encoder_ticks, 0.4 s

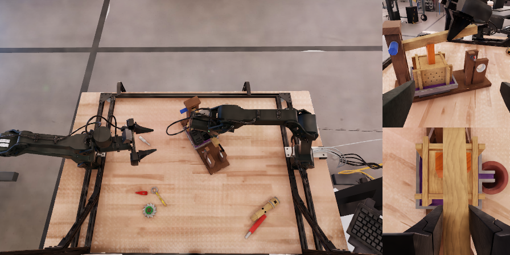R joints -6 112 100 -66 17 53, 95 -52 173, 32 17 -93, 49 -87 1, 20. L joints 5 39 13 12 -8 -2, 45 172 198, 21 -95 -22, -98 -21 -1, 79. Camera -298 5 1043, 43 1 -90, 1 -100 -1
1981,3318,3184,1293,2243,2647,20,2101,2488,2191,2186,1955,2029,79

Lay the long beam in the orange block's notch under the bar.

1991,3303,3140,1341,2273,2651,7,2101,2488,2191,2186,1955,2029,79
